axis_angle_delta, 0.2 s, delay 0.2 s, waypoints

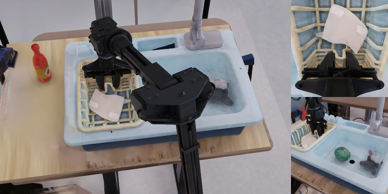R 357 114 40, -2 -1 -100, 5 100 -1, 22. Camera -196 120 722, 59 -9 -80, -16 -99 0

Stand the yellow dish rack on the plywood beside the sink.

position: 0.0 0.0 0.1; rotation: 0.12 -0.35 0.93 0.3; gripper: 0.0
